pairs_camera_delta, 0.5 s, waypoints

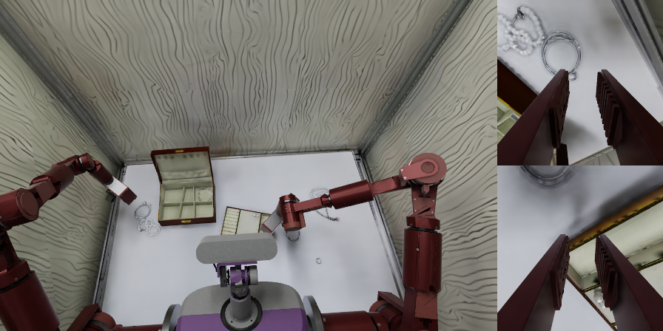R 112 235 1108, -3 43 90, -68 65 -34, 19. L -496 129 1099, 1 48 88, -82 -49 28, 20. Camera 1142, -1 -49 -87

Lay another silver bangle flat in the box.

R: position x=+58 y=+34 z=-13 rotation rx=-2.9 ry=+1.7 rz=-1.9 grip=+1 | L: position x=+0 y=+0 z=+0 grip=-1
